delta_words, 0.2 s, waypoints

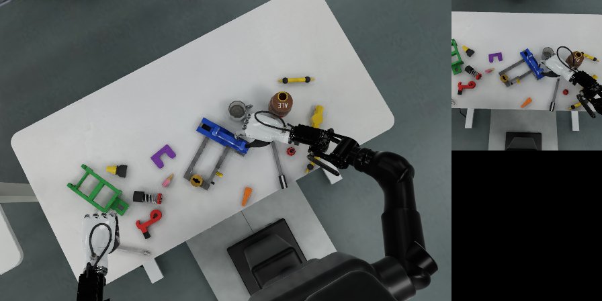R 55 1333 171, -63 53 -56, -77 -34 55, 30, tips -67 132 180, -67 177 195, -65 125 143, -84 131 131, -103 137 120. L -292 1140 -76, 31 93 21, -14 -17 98, 0, tips 39 123 193, 42 158 206, 45 124 155, 66 127 146, 87 134 139. Camera 1395, 0 99 11, 100 0 0

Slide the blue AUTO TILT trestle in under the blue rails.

R left 6 up 2 away 1 tipaway 0 open 6t500501500i500499500 L up 1 tipaway 0t500500500
